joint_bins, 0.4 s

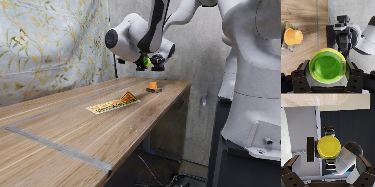R joints -30 25 11 -127 68 86 -14, 470 -152 207, -2 100 -5, -100 -2 5, 82. L joints 42 24 -58 -134 -77 127 7, 463 -62 208, -3 -95 -30, 2 -30 95, 51. Camera 119 753 254, 41 -88 -25, -91 -42 0

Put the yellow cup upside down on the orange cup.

129 127 130 127 129 130 128 246 125 147 128 134 122 124 140 32
